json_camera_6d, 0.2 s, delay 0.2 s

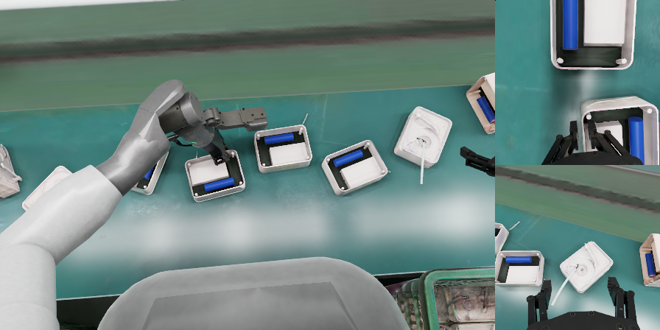R 438 -39 745, -33 -51 80, 91 -40 12, 72. L -52 -30 941, 29 23 93, 25 92 -31, 14. Camera 921, 0 -31 -95
{"right": {"position": [0.438, -0.039, 0.745], "rotation": [-0.256, -0.764, -0.592, 0.908, -0.400, 0.124], "gripper": 0.072}, "left": {"position": [-0.052, -0.030, 0.941], "rotation": [0.923, -0.325, -0.204, 0.254, 0.916, -0.310], "gripper": 0.014}}

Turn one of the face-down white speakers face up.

{"right": {"position": [0.438, -0.039, 0.745], "rotation": [-0.256, -0.764, -0.592, 0.908, -0.400, 0.124], "gripper": 0.072}, "left": {"position": [-0.051, -0.030, 0.941], "rotation": [0.923, -0.325, -0.205, 0.253, 0.916, -0.311], "gripper": 0.000}}
